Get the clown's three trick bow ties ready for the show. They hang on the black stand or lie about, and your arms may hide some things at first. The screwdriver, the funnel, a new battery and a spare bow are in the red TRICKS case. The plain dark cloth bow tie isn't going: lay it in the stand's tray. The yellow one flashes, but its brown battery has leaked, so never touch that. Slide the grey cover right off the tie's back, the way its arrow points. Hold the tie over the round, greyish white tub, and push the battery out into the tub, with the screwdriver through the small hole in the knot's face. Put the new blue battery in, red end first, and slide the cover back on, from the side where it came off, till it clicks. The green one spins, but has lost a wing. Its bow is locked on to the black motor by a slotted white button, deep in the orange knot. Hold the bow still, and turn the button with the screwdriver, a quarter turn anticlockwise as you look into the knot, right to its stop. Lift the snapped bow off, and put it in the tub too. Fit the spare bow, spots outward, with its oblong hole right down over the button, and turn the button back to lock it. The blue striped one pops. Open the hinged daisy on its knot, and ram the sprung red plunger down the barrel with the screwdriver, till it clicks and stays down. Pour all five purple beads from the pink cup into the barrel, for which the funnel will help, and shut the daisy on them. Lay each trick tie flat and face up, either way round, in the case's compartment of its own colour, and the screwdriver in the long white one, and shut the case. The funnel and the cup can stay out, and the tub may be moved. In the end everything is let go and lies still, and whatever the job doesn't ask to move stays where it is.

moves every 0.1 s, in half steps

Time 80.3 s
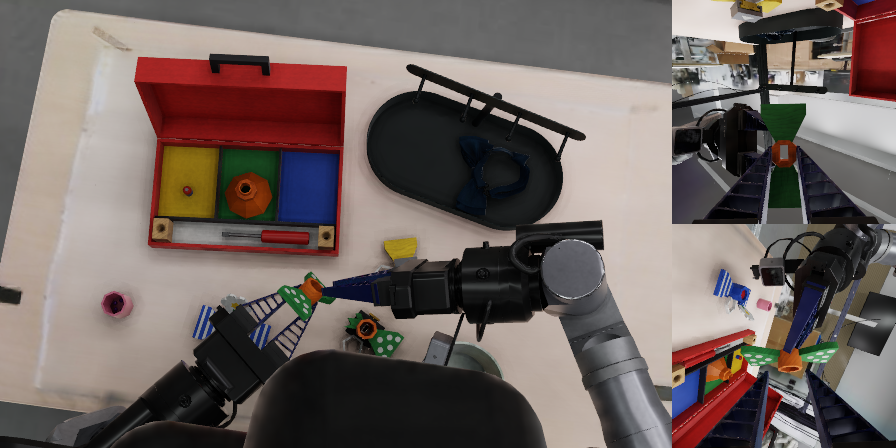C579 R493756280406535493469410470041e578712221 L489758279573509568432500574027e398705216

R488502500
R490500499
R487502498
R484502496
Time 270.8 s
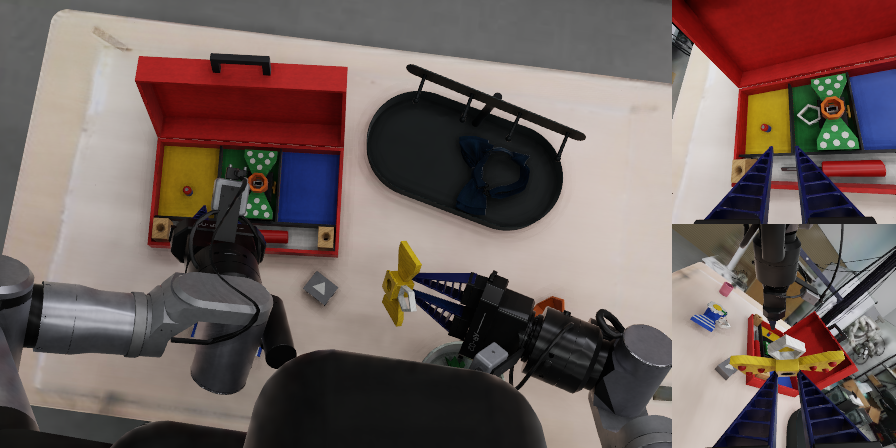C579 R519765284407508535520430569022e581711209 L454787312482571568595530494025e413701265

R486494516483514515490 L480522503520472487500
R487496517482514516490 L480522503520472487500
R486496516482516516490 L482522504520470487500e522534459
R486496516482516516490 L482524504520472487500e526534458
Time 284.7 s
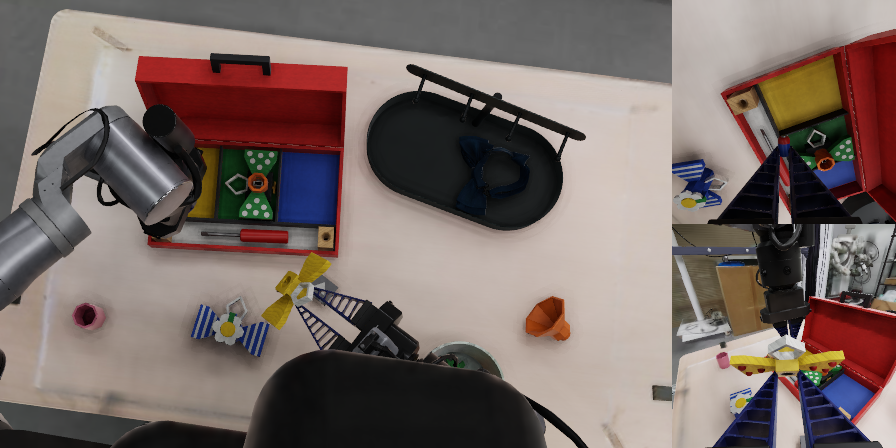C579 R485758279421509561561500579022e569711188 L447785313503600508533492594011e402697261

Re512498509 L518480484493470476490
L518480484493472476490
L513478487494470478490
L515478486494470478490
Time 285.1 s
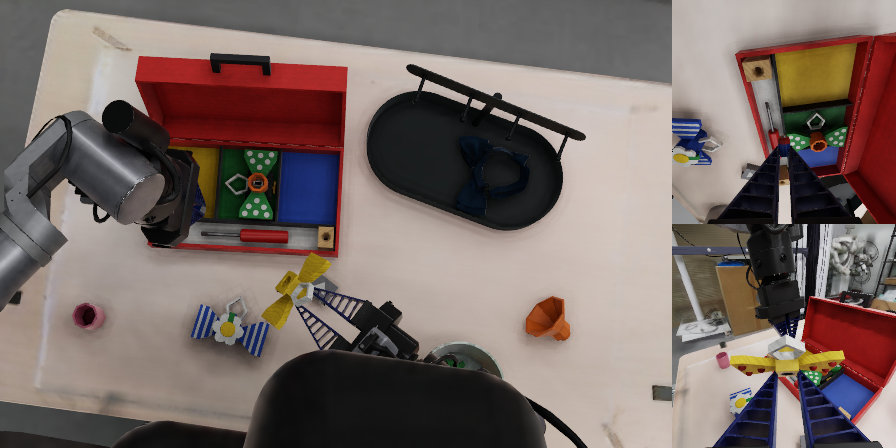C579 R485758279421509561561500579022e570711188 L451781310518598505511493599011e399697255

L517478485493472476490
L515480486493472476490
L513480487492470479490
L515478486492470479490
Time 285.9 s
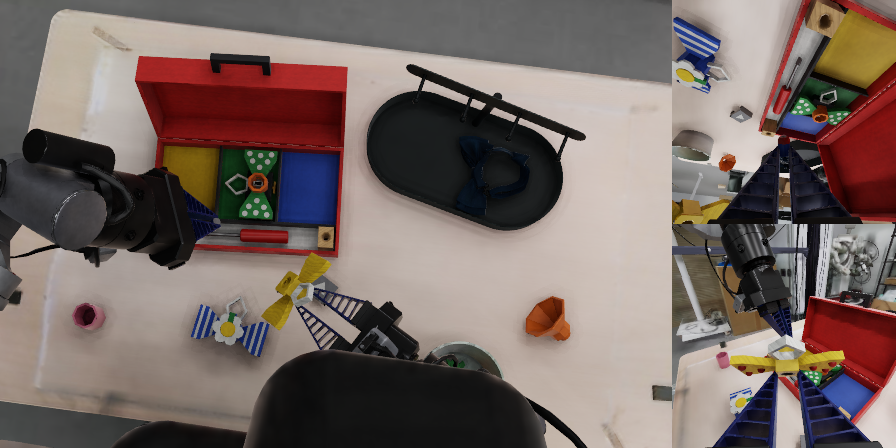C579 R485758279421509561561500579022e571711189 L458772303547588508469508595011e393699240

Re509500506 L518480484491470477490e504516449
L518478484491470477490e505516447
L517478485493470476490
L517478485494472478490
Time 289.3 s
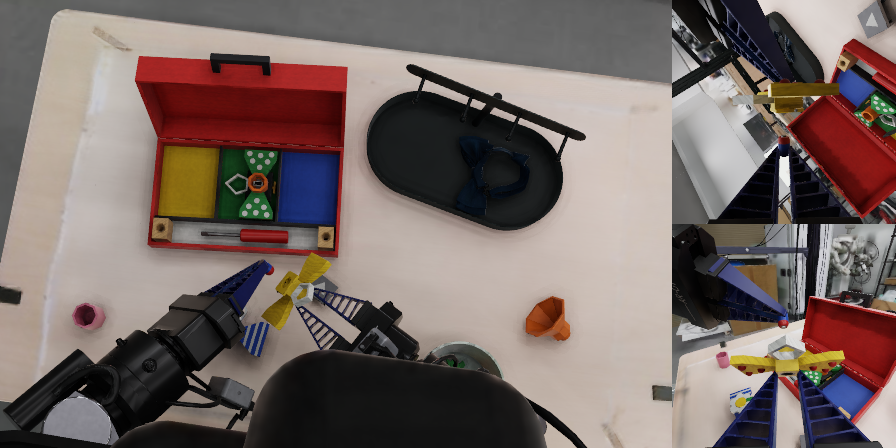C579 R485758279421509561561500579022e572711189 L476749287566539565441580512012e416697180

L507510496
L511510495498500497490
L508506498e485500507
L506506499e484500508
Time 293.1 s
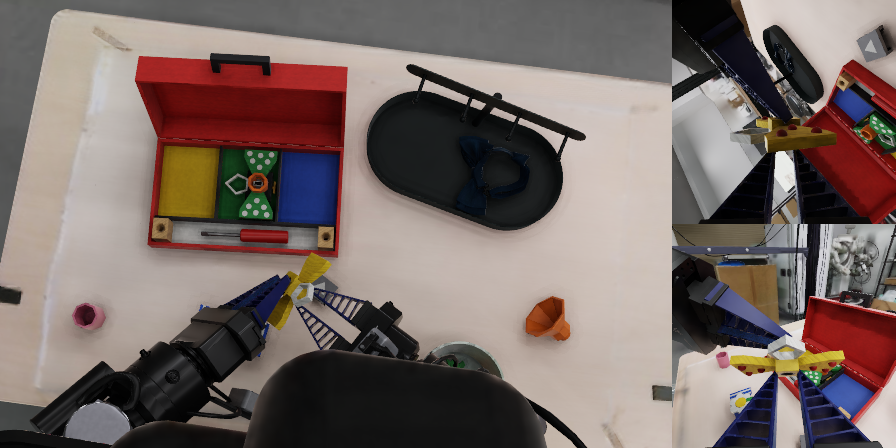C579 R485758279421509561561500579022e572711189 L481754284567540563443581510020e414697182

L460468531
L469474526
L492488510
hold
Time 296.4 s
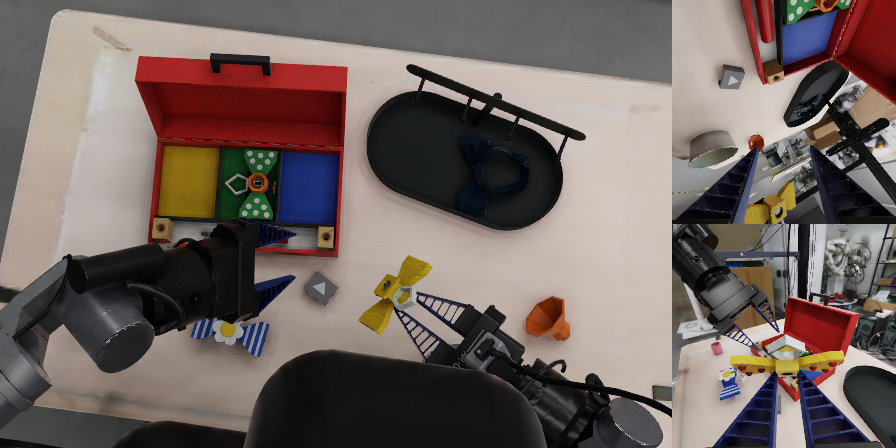C579 R515753278421509561561500579022e589700187 L483766292563571532506455589056e392700225

L503516498521528520500
L502518496521528520500e507506515
L502516496521528520500e506506513
L503516498520526518500
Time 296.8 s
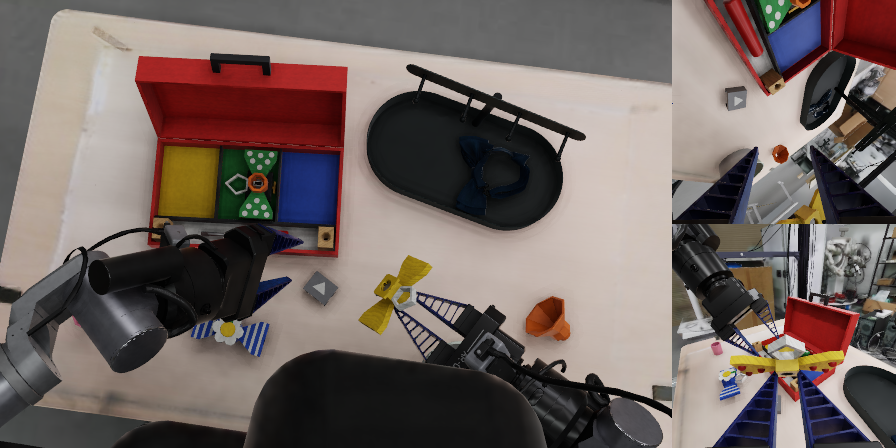C579 R515753278421509561561500579022e589700187 L484769292559575531530444577056e393701229

L505516497520528518500
L502518496520528518500
L502518496521528520500
L501520495521528520500
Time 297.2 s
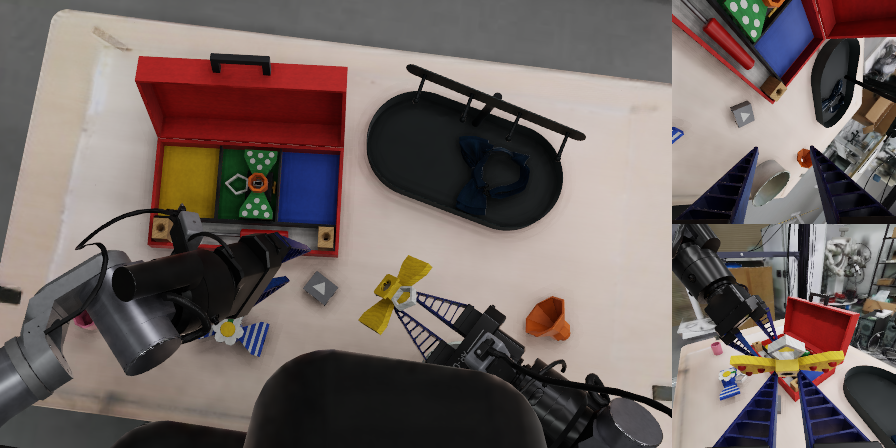C579 R515753278421509561561500579022e589700187 L484773291555578531552439559056e393701232

L503518493520528518500
L503518493519528519500
L503520493519528519500
L504518495520528518500
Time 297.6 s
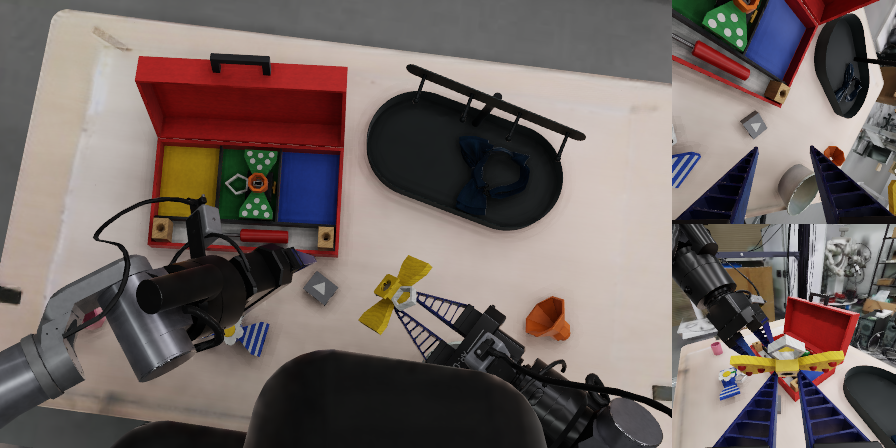C579 R515753278421509561561500579022e589700187 L485776290551580532569440541056e394702235

L505520492520528518500
L505520492520528518500e512510500
L504520491520528518500
L504520491520528518500
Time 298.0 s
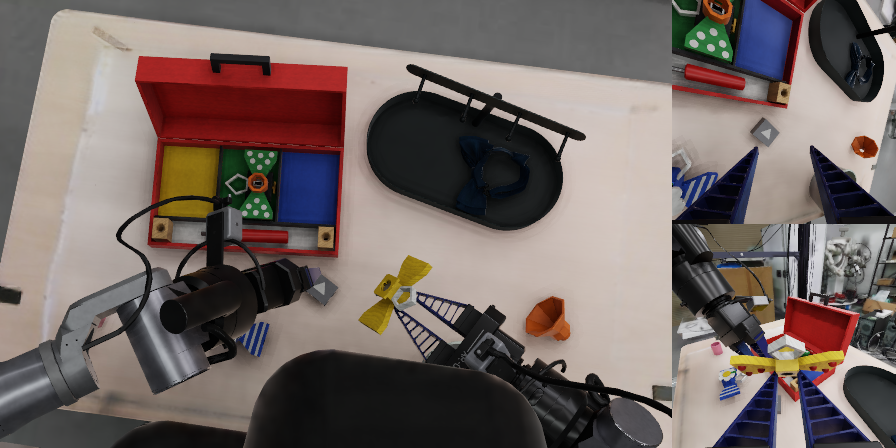C579 R515753278421509561561500579022e589700187 L486781288546581535584447512056e397703236

L503522489519528519500
L504520491519528519500
L503522489520528518500
L503522489520528518500
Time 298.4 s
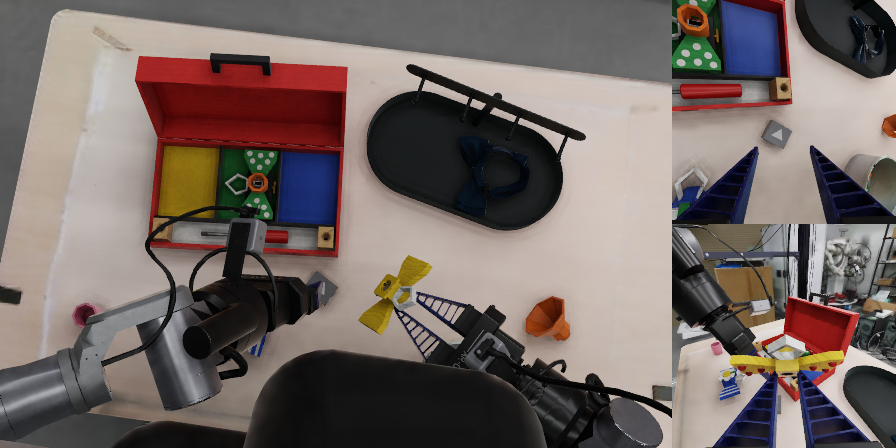C579 R515753278421509561561500579022e589700187 L486785286543582538590459487056e399705237

L504522488519528519500
L505520490519530519500
L504522488519530519500
L501524490520528521500e516512492
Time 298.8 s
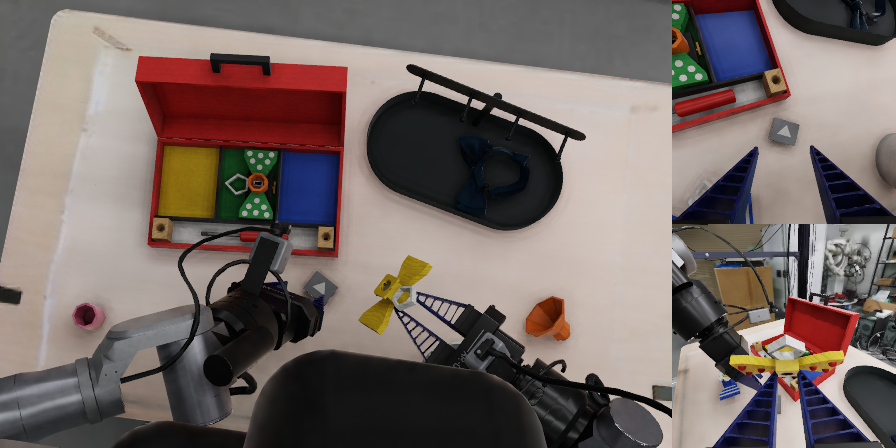C579 R515753278421509561561500579022e589700187 L487789284539582541590476463056e401706237

L503520489518524517500e515512491
L502518487514520515500
L499516491511518514500
L501508497507510507500
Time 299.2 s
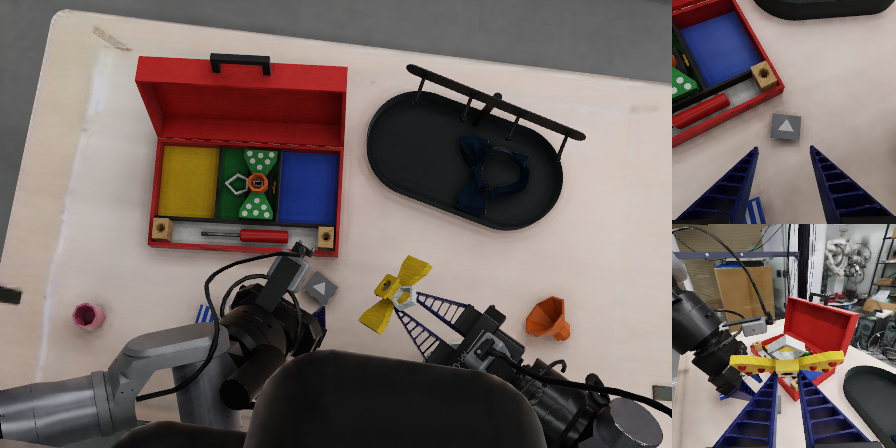C579 R515753278421509561561500579022e589700187 L487793282537582544585489449056e404708236

L502506499506508506500
L501508497507510507500
L502510496508512509500
L501510497508512509500
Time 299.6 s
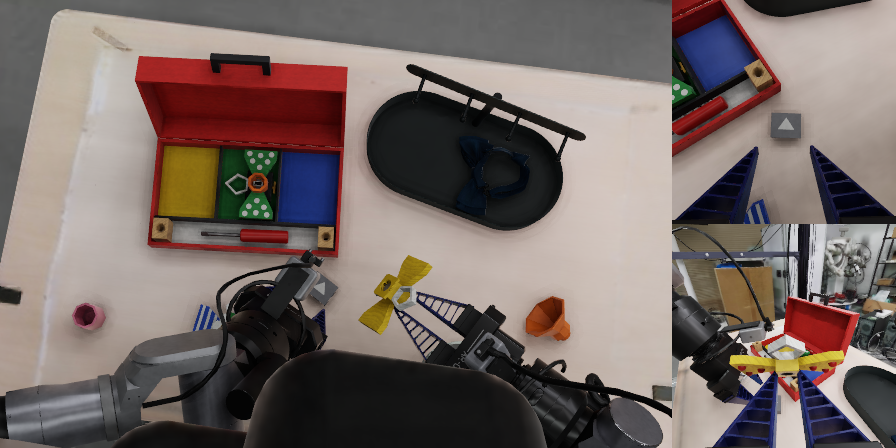C579 R515753278421509561561500579022e589700187 L487794281536582545582496442056e405709236

L502508496507510507500
L499504498505506504500
hold
hold
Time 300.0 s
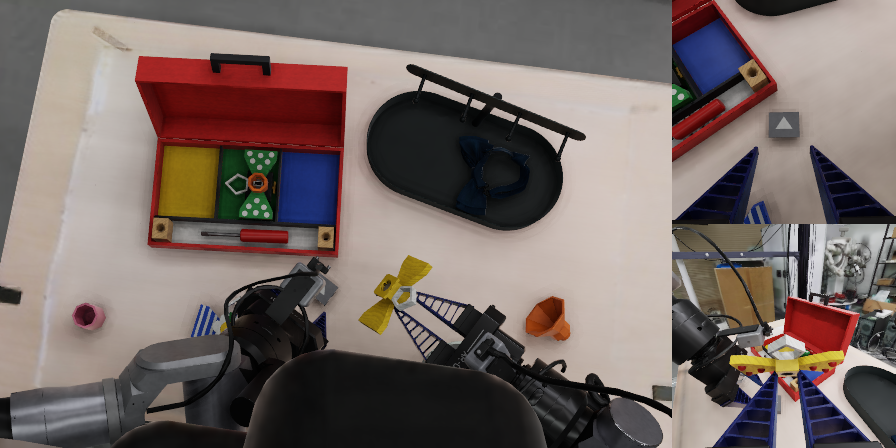C579 R515753278421509561561500579022e589700187 L488795281535582546580499440056e406710237

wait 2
L507514512
L513524518
L515518517
L510516513
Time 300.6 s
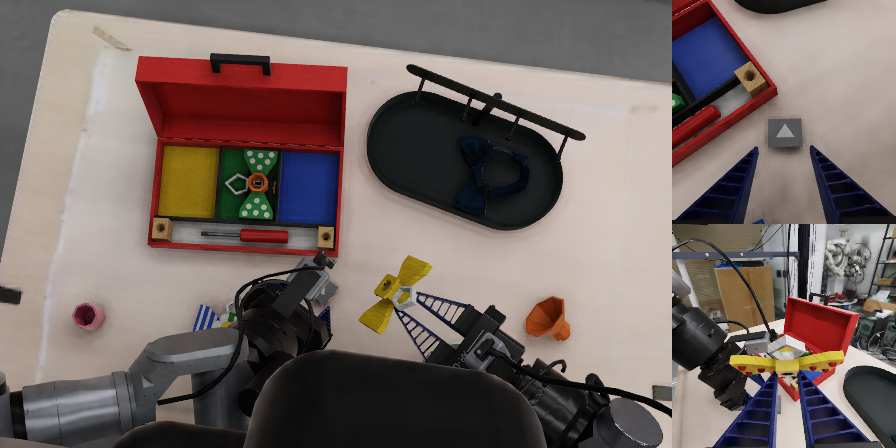C579 R515753278421509561561500579022e589700187 L489799283535582546579500439056e408711238

L510516513
L509514511
L507508507
L506508506
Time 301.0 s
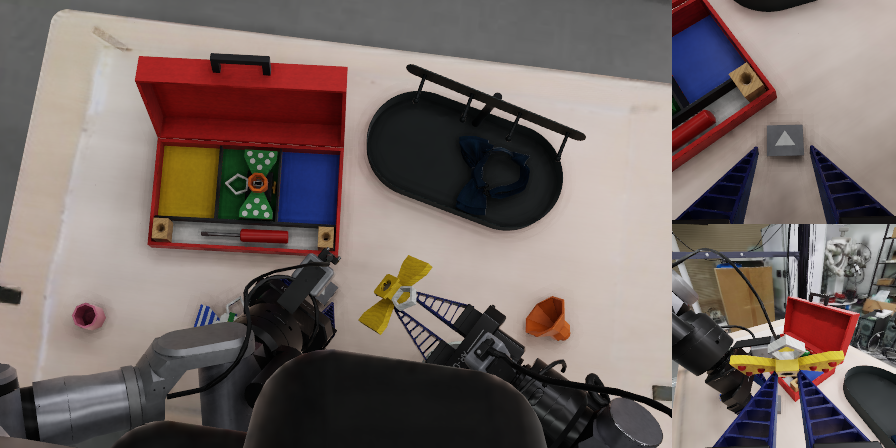C579 R515753278421509561561500579022e589700187 L490801285535582546579500439056e410712239

L507508507
L507508507
L507506507
L505506509
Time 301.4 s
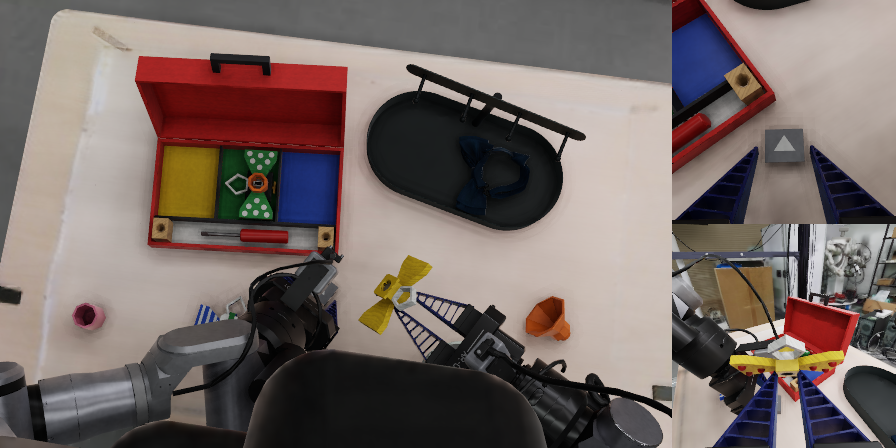C579 R515753278421509561561500579022e589700187 L491803286535582546579500439056e412712239

L504506507
L505502504
hold
L502498503499500498495
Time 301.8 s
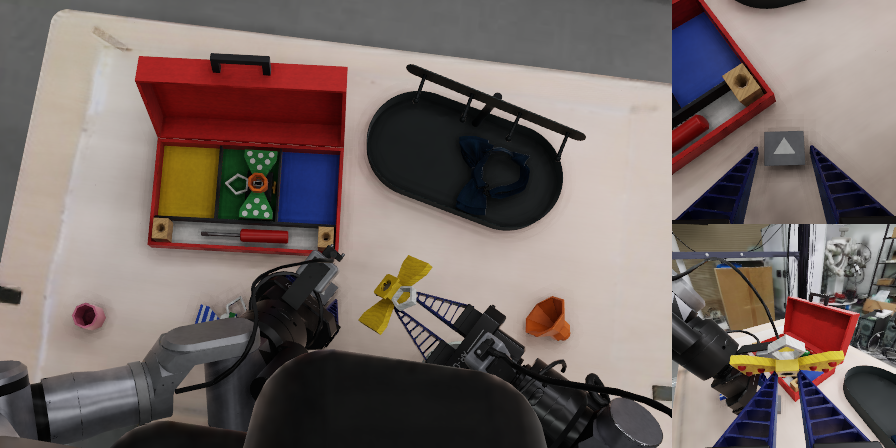C579 R515753278421509561561500579022e589700187 L492804286535582546579500439055e413713240

L502498503499500498495
L501498502500500500492
L501498502500500500492
L501498502500500500492
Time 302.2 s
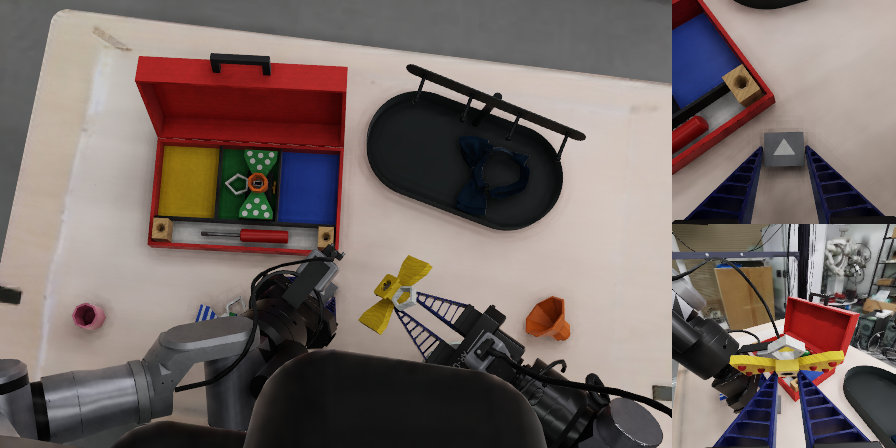C579 R515753278421509561561500579022e589700187 L492804286536582545579500439045e413712240

L501498502500498500492
L501500502500498500492
L501498502500500500492
L503498501500500500492
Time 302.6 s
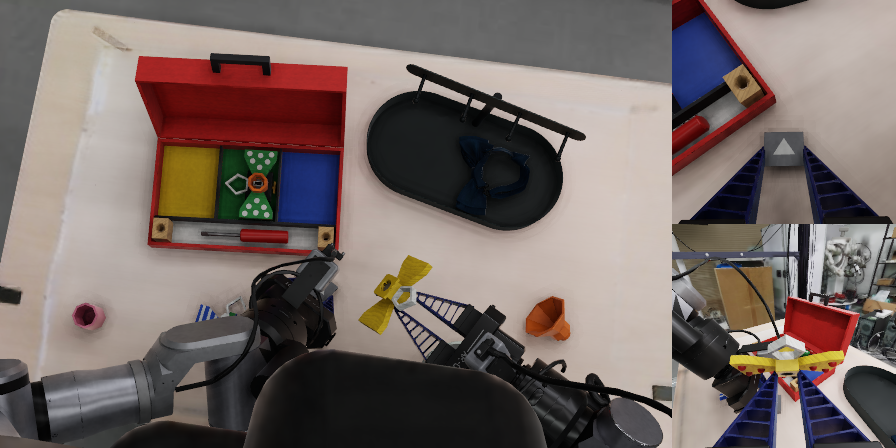C579 R515753278421509561561500579022e589700187 L492804286535582545579500439040e413712240

L503498501500500500495
L501498502499500498495
L503498501499500498506
hold
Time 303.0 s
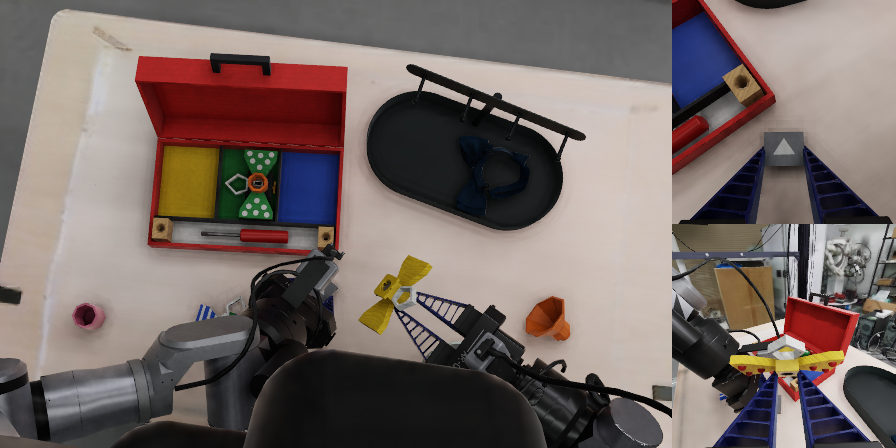C579 R515753278421509561561500579022e589700187 L492804286535582545579500439040e412712240

hold
hold
L495478503495492499500
L486460504489484497500
L489458509484476496500
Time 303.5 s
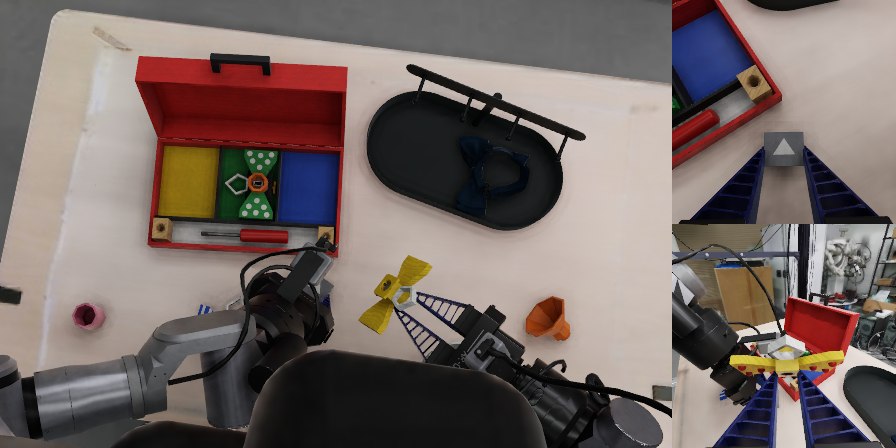C579 R515753278421509561561500579022e589700187 L490799286532585542584495445040e411711241

L494468506479470496500
L498468508477468497500
L500466504476468496500
L500460507478470495500
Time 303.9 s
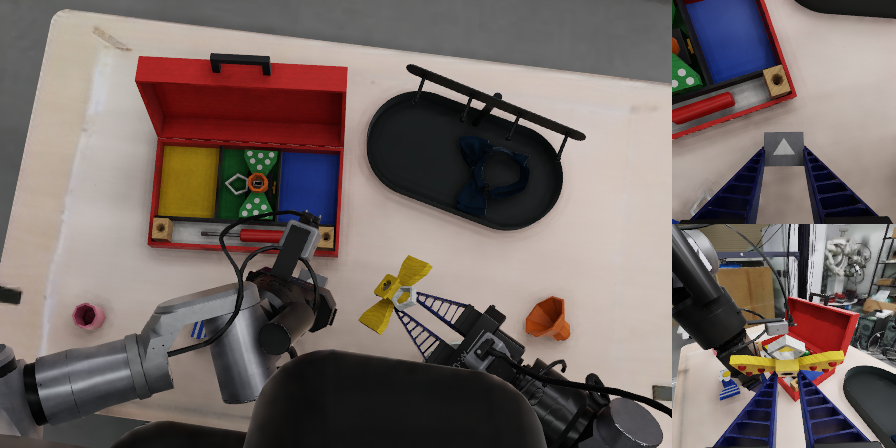C579 R515753278421509561561500579022e589700187 L488793286525591533594486467040e412711244

L500460507478470495500
L502456508478468495500e519508505
L506456506476468496500e524508504
L507456503476468496500
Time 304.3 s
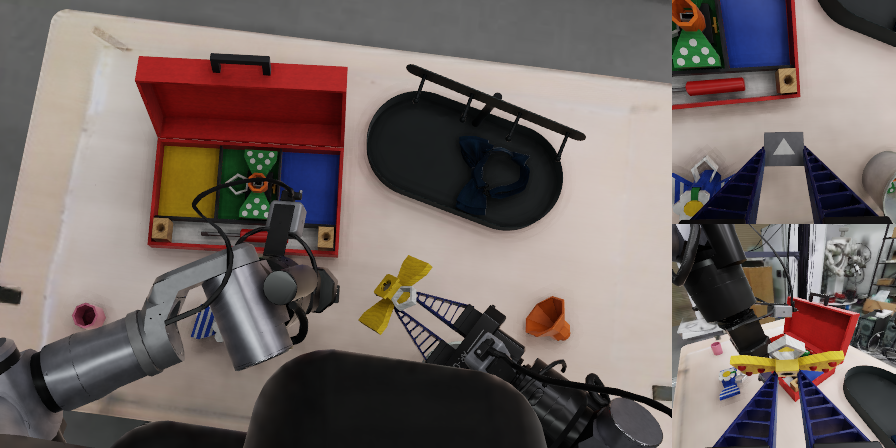C579 R515753278421509561561500579022e589700187 L488785286521595522598480493040e415712245

L507456507477468497500
L511454507476468496500
L513452506478470495500
L515454505479470496500
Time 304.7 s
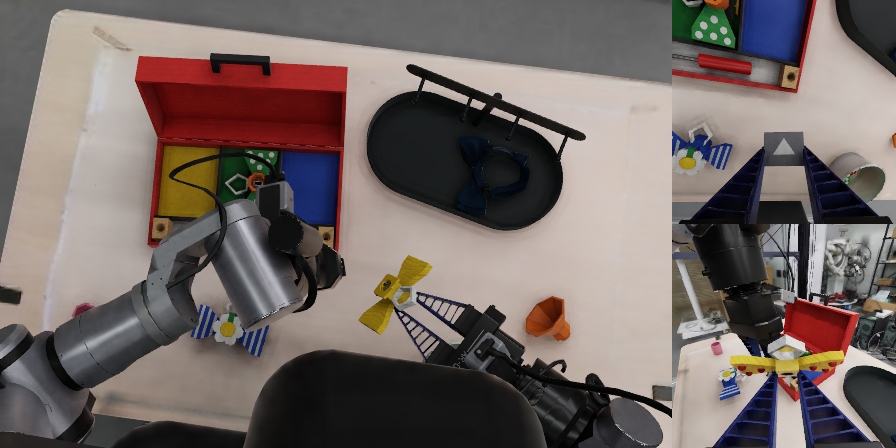C579 R515753278421509561561500579022e589700187 L490776287519598510596479518040e421713249

L518456503477468497500
L520458502476468496500
L520458502476468496500e519488538
L523462503476468496500e513482544
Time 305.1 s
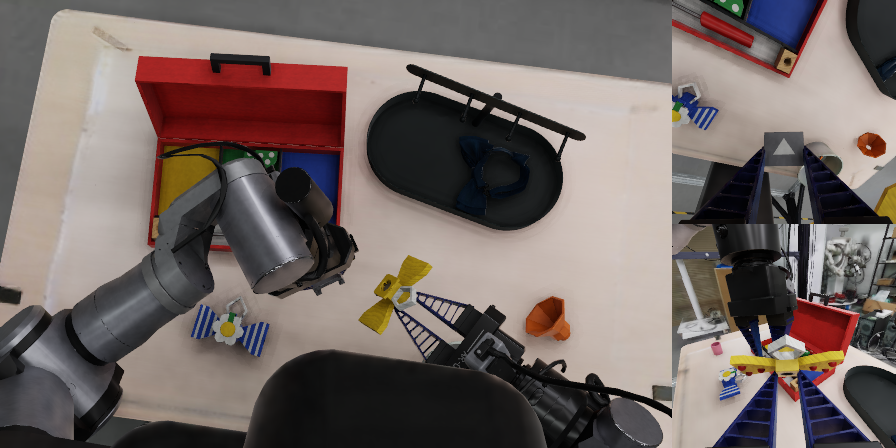C579 R515753278421509561561500579022e589700187 L494767286521598497588482544040e427712254

L520464506478470499500
L523470500476470498500
L531470497476470496500
L529478498476468496500e508484528
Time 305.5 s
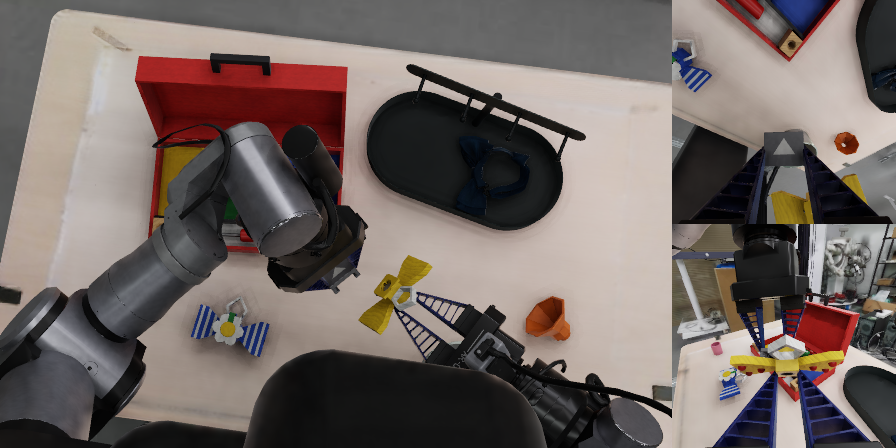C579 R515753278421509561561500579022e589700187 L500761285525596485576490565040e432711259

L528482497479472496500e497480533
L513492502487484501500
L515496498490490499500
L517500494493490500500
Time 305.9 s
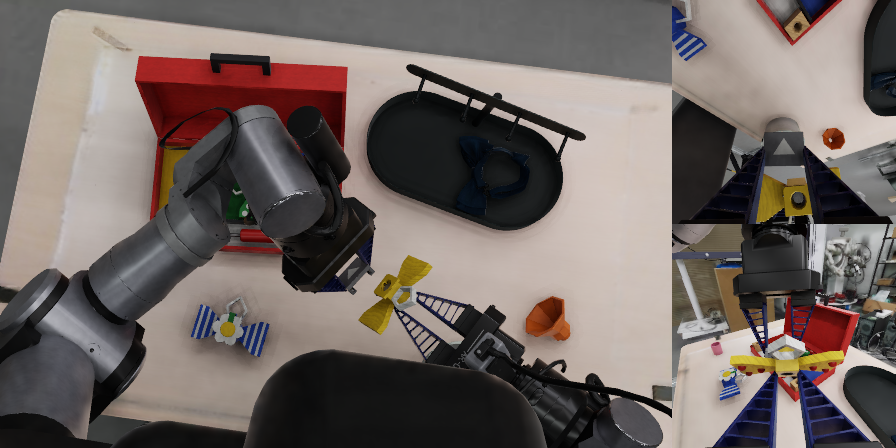C579 R515753278421509561561500579022e589700187 L503759285528594479567496574040e432708263

L516500495495492499500e487484522
L512500497496494498500e480478529
L504502502498496501500
L511502495496496500500
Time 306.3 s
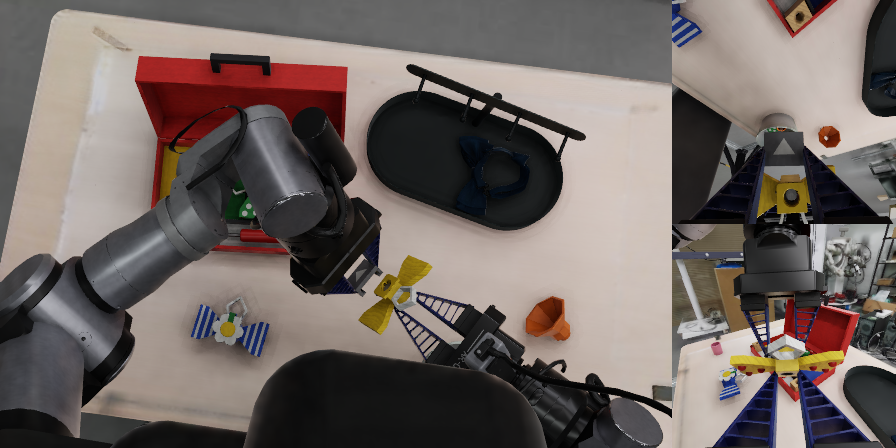C579 R515753278421509561561500579022e589700187 L506759284530593478564498577040e430706266

L512500497496496500500
L511500495496496500500e491482520
L508500498e486482520
L497502502
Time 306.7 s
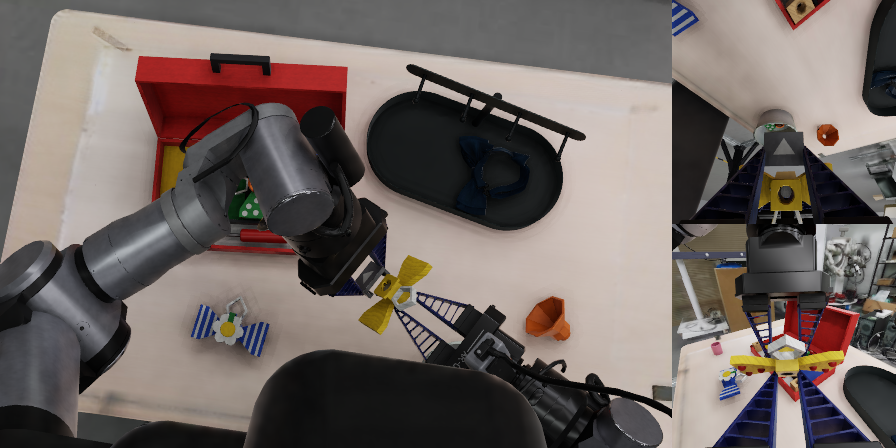C579 R515753278421509561561500579022e589700187 L508759284530592476562500578040e430704269

hold
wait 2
L499494503498500497500
L499486505494500494500
L501486506
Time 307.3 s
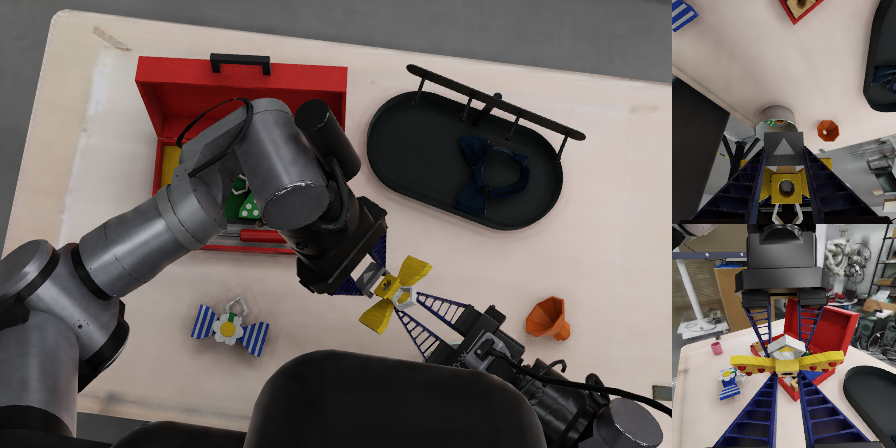C579 R515753278421509561561500579022e589700187 L508758284532591474562500578040e429703269

L504490502e492484517
L505490497e488482519
L502490499
L505490497
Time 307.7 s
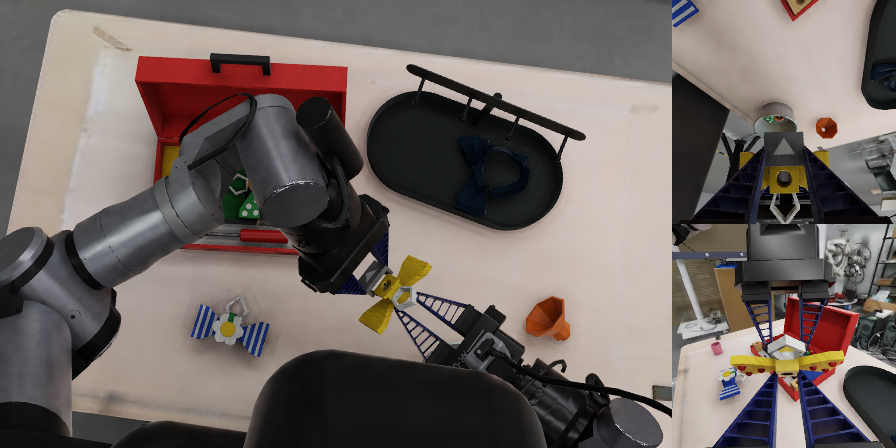C579 R515753278421509561561500579022e589700187 L509756284533591474562500579040e428701272

L505490497
L506490494
L507488496e495484515
L507488496e494482518
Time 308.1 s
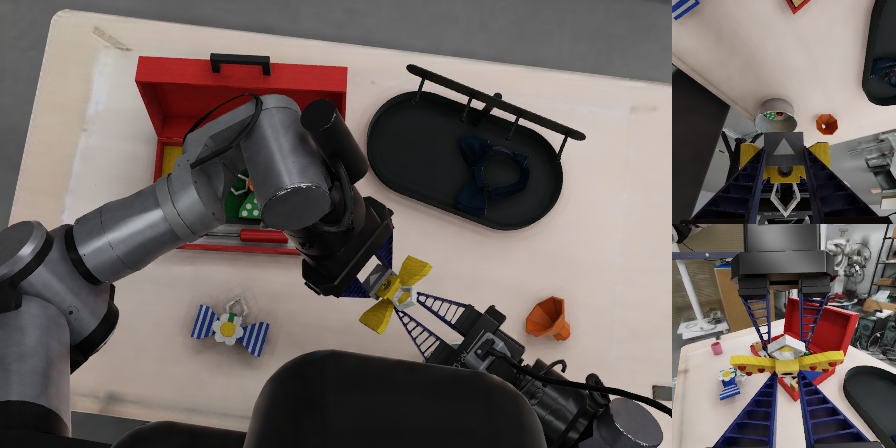C579 R515753278421509561561500579022e589700187 L510754283533591474562501579040e428699273

L503490498
L505490497
L507488496
L509486495
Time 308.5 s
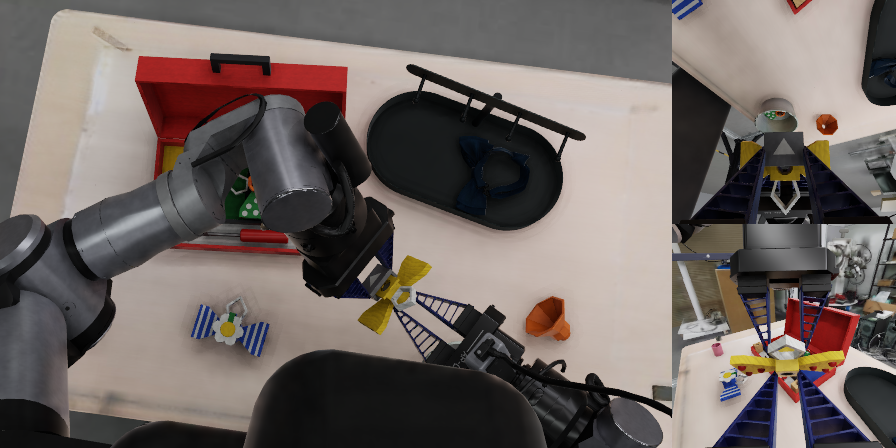C579 R515752278421508560561500580022e589700187 L510753282532591474562501579040e427698275

L511484495e498486513
R502504499 L511484495e498484515
R502504499 L510486494
R500504500 L509490495
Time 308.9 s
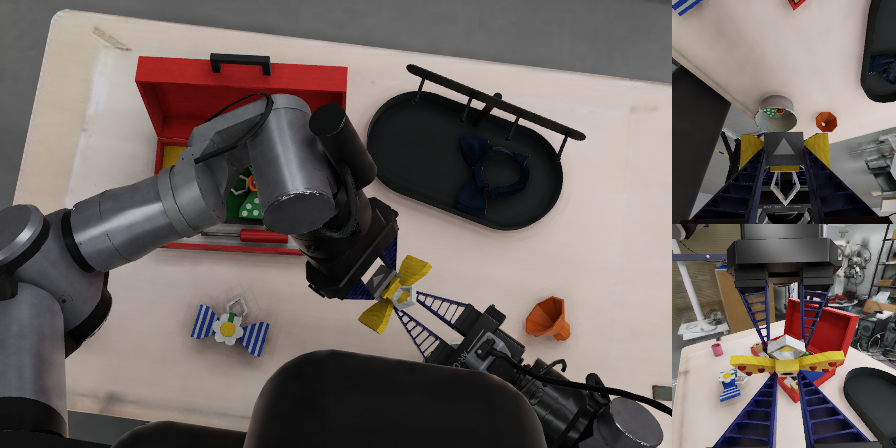C579 R515752278421508560561500579022e589700187 L511751282532591474562501579040e427696276

R500504500 L507492496
R502504499 L505494497
R502504499 L505496497
R500504500 L503496498
R500504500 L503496498
R502504499 L503496498
R502504499 L503496498
R502504499 L503496498
L503496498
L503496498
L505494497
L505492497
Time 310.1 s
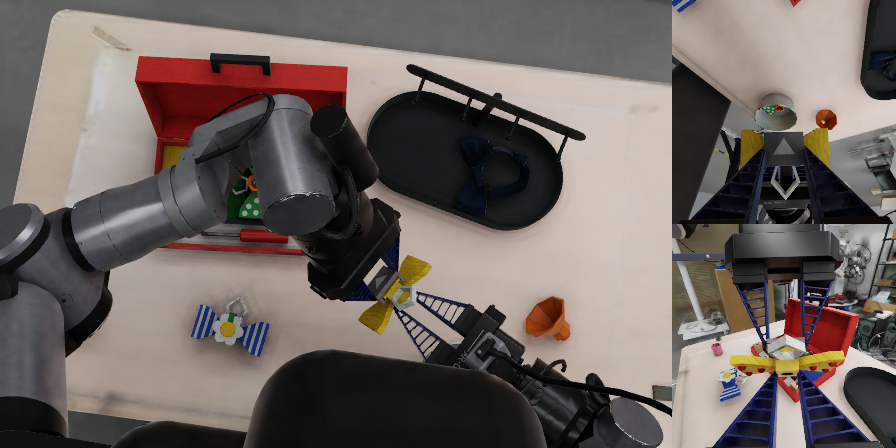C579 R515752278421508560561500580022e589700187 L511750281532591474562501579040e427696277

L505492497
L503496498
L504496500e500492507
L504496500e499492505
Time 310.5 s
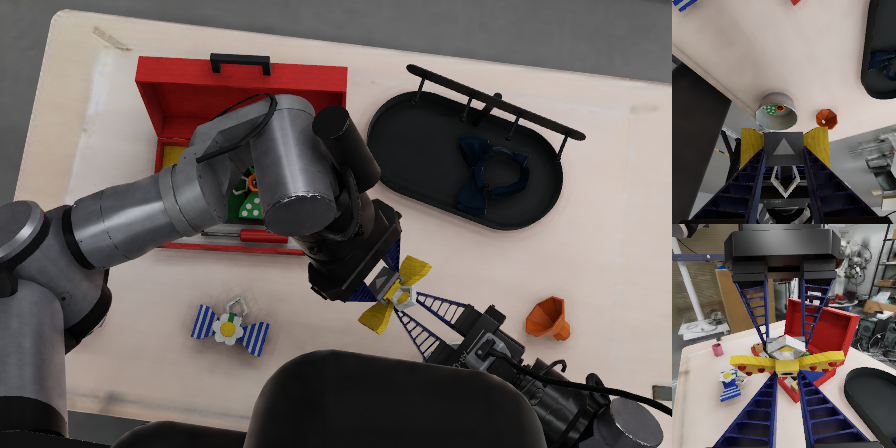C579 R515752278421508560560500580022e589700187 L511749281532591474562501579040e427695277

L504498500
R500504500 L504498500
R500504500 L504498500
R500504500 L503498498
R500504500 L503498498
R500504500 L503498498500500500519
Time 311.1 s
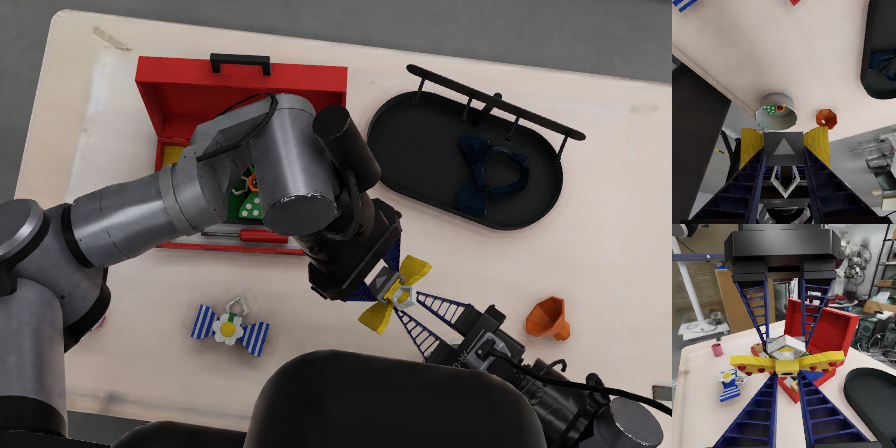C579 R515752278421508560561500580022e589700187 L511749281532591474562501579040e427695277

R500504500 L503498498500500500519
L499502503502500499512
R497496499 L497504502
R497496499 L495506503
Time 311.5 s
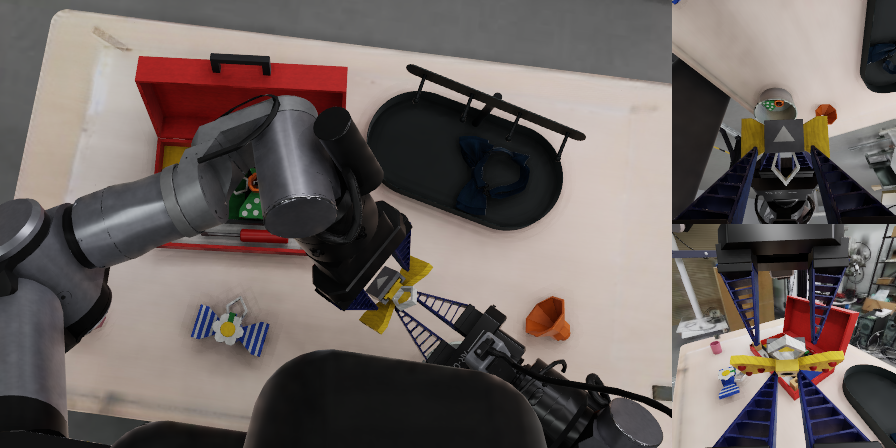C579 R516753278421509561561500579022e589700187 L513748280533590474563499578058e428695277

L493506504
L493506504
L489492509
L484480512
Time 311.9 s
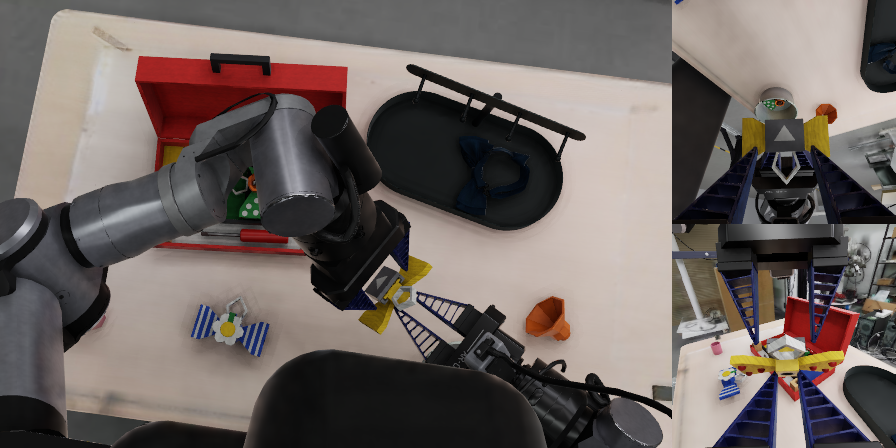C579 R515753278421509561561500579022e589700187 L512747280534590473563500578058e427694278

L483468518
L480462517
R497500499512494493490 L462476514506492510505
R495502499523488484490 L442494509510482520505e460468511
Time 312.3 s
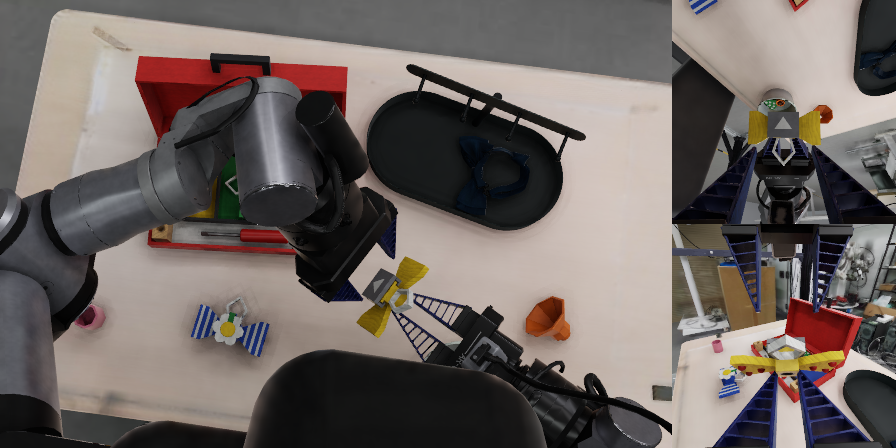C579 R514753277419508558558493581022e589701187 L507740283531592477559501581061e424691279

R498504501527486479490 L438514498509484518500e452474501
R497502502528486481490 L438526491509488515500
R497502502528486481490 L442538486508488514500
R497502502528486481490 L446540484506490513500
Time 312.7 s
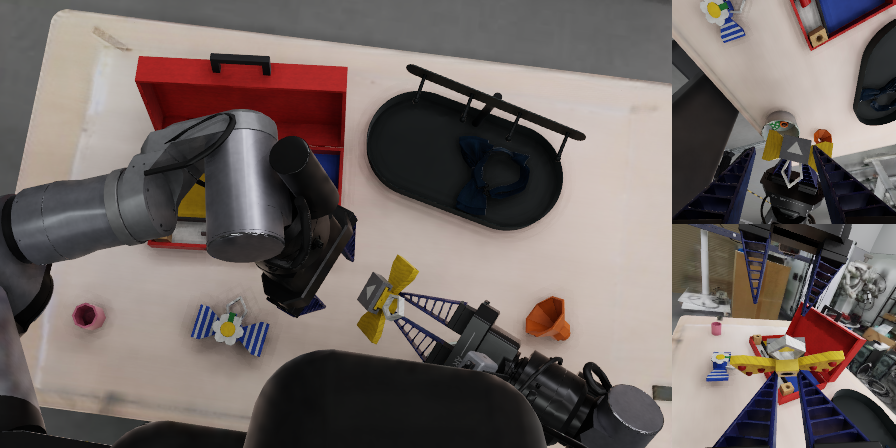C579 R513753277415509551546468583022e589702190 L496745281523596485551502586062e415688278

R497502502529486478490 L450544484505490511500
R497502502529486478490 L451546485505490511500e464498480
R497502502528486481490 L452550483505490511500e467500480
R497502502528486481490 L455552483506492510500
